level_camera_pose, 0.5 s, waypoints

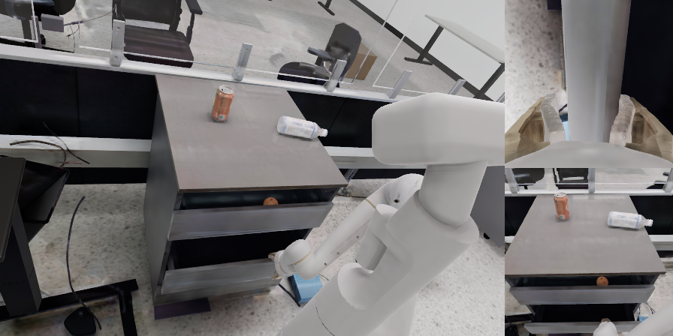R 414 1087 717, -7 90 43, -29 -43 86, 64. Camera 700, 19 64 75, 96 -29 0
R604772429493590543471457586064

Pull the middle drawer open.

R606772421498594534470467590062
